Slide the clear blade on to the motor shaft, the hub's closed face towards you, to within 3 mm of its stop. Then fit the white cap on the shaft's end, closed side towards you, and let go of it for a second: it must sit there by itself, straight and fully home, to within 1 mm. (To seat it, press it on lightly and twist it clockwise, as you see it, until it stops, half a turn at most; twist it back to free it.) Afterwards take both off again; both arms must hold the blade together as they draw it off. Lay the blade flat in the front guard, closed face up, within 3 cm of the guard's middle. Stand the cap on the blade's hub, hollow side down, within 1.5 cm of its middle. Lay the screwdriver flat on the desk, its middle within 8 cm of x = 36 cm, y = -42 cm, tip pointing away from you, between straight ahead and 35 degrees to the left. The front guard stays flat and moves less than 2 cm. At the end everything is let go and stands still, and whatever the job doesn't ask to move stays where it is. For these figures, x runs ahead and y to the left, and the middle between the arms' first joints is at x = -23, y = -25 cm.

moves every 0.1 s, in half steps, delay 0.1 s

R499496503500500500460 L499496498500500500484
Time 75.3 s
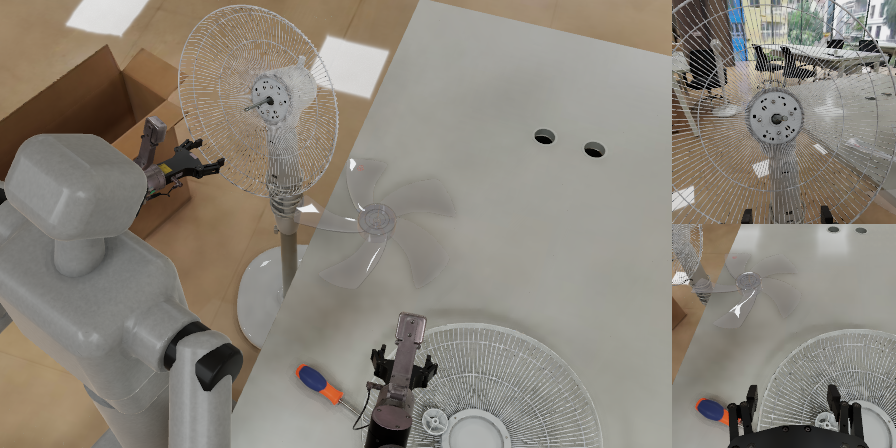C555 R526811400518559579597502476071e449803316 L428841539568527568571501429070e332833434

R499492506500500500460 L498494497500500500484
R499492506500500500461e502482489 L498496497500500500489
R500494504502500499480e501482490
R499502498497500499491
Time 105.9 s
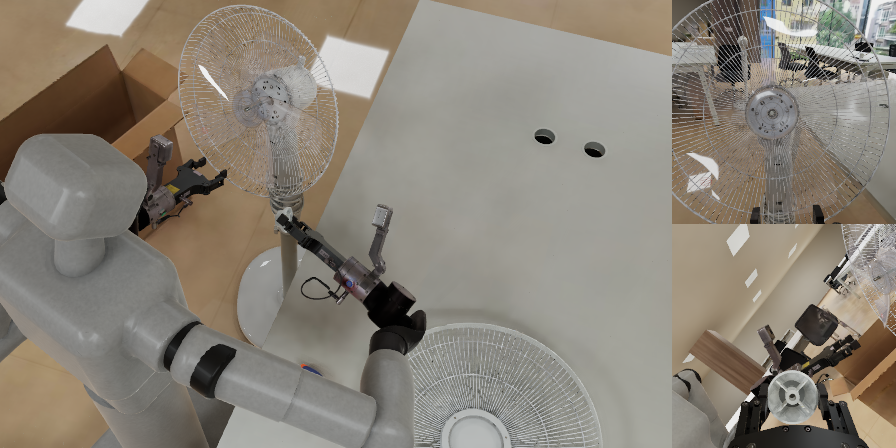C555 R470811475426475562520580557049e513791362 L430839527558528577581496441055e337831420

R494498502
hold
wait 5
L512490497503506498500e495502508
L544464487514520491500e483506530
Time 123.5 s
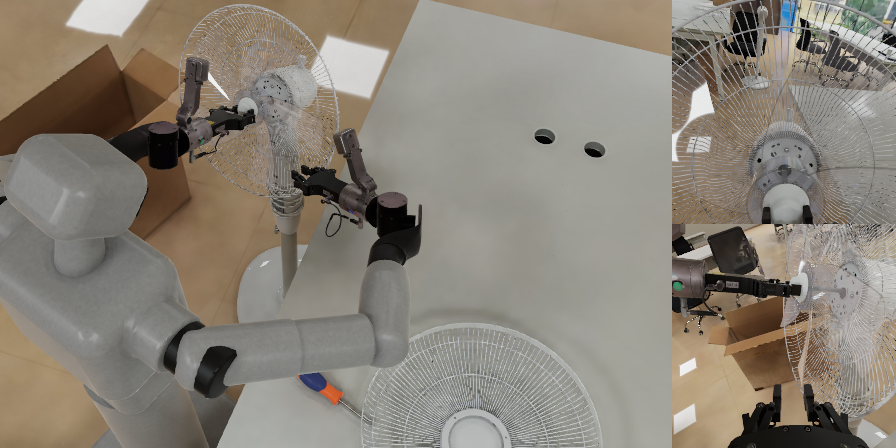C555 R477830516429528565570525566022e513787399 L446826556551542575585487449033e335810498

L497496495518514524490
L501496497518514524490
L503496501518514524490
L505498504518514524490
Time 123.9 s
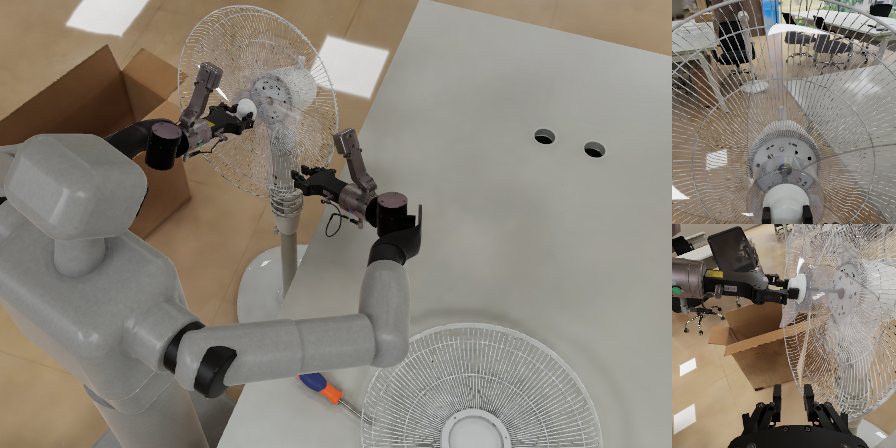C555 R477830516429528565570525566022e513787399 L446826556550542575580510441033e334806500

L506498506518514524490
L500500500500500500490
L500500500500500500490
L501500502503502505490
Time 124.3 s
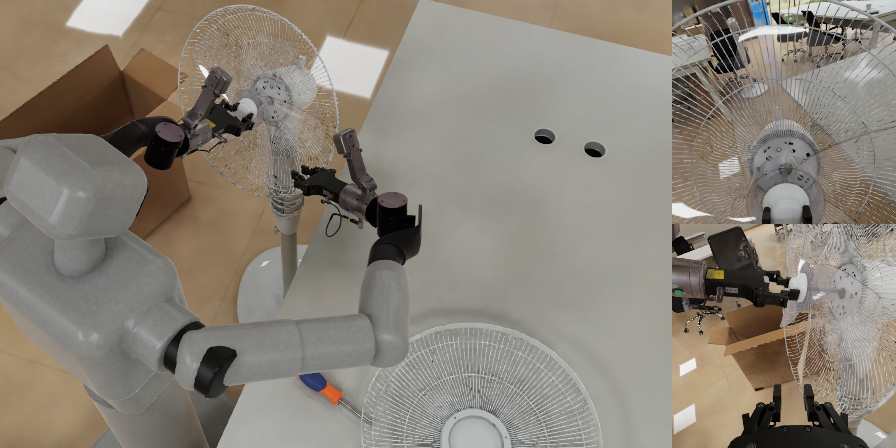C555 R477830516429528565570525566022e513787399 L446826556550542575577519438032e334805502

hold
hold
hold
L501500502502500499519
L501500502502500499519
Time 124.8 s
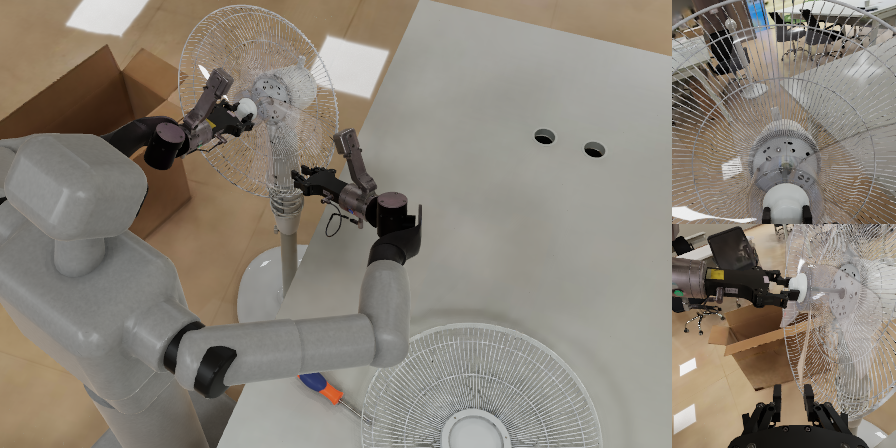C555 R477830516429528565570525566022e513787399 L446826556550542576576521438033e334804502

L501500502500500500516
hold
hold
hold
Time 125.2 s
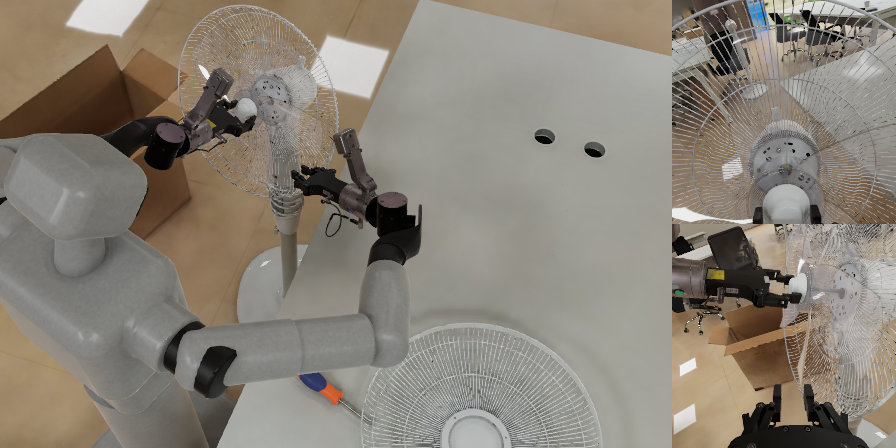C555 R477830516429528565570525566022e513787399 L446826556550542576576521438050e334804502

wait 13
L500500500500500500460
L500500500500500500460
L500500500500500500462
L500500500500500500467
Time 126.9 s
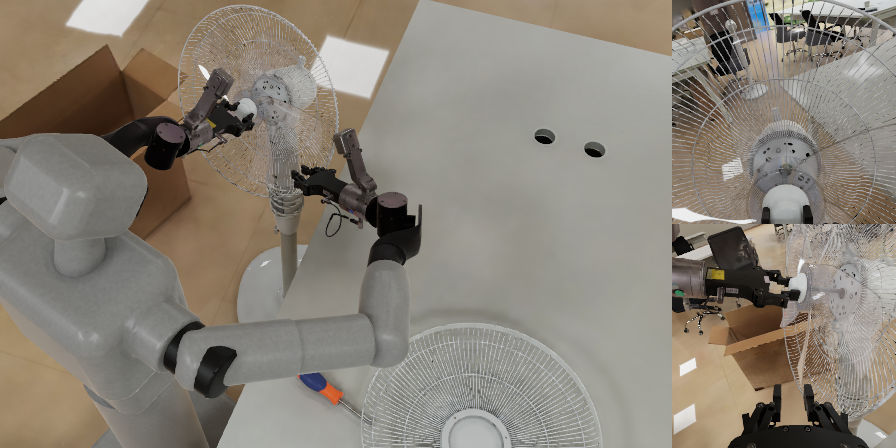C555 R477830516429528565570525566022e513787399 L446826556550542576576521438032e334805502

L500500500500500500469
L500500500500500500469
L500500500500500500469
L500500500475480464490
L500500500452462428490
L500500500445454417490
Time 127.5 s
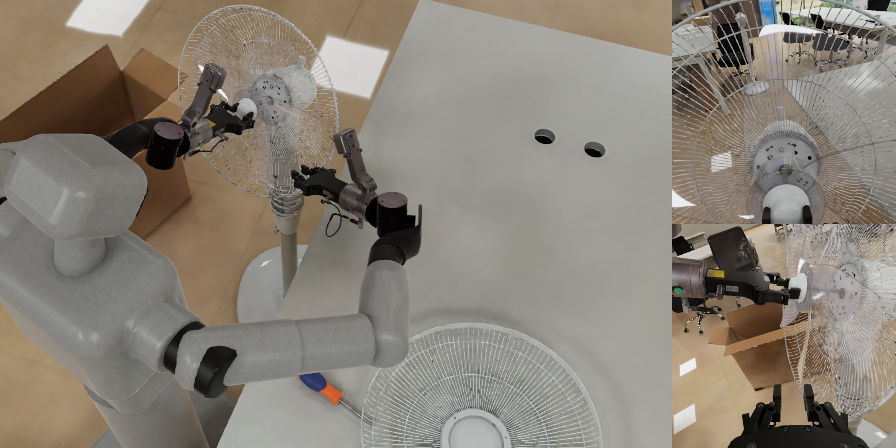C555 R477830516429528565570525566022e513787399 L446826556550542575585490448032e335809498

L500500500444452415490
L498500501444452415490
L498500501445454417490
L497500499462468444490
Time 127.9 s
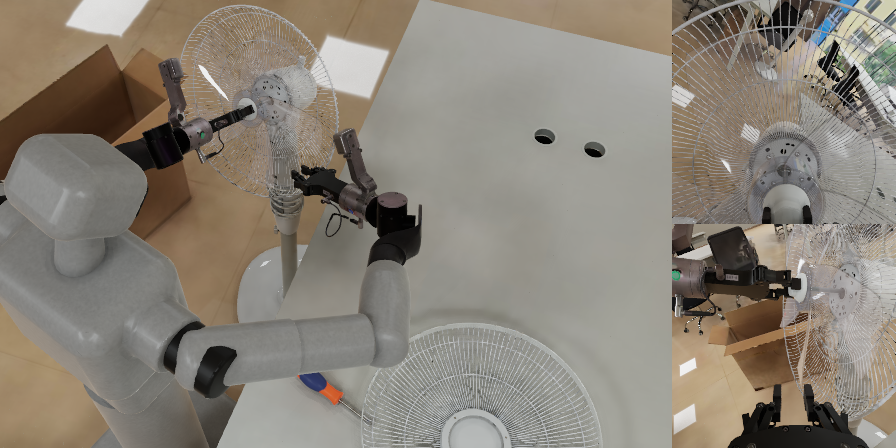C555 R477830516429528565570525566022e513787399 L447826556551542575573433488032e338820490

L494500499480482468490
L493498497486488478490
L492496495486488478490
L495498496491492486490
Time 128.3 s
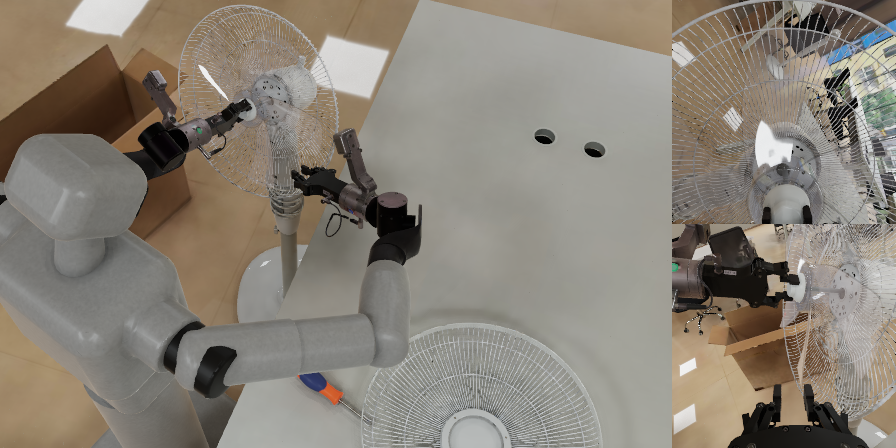C555 R477830516429528565570525566022e513787399 L446826555551542575552415512032e342826482

hold
hold
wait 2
L491496494
L486492485
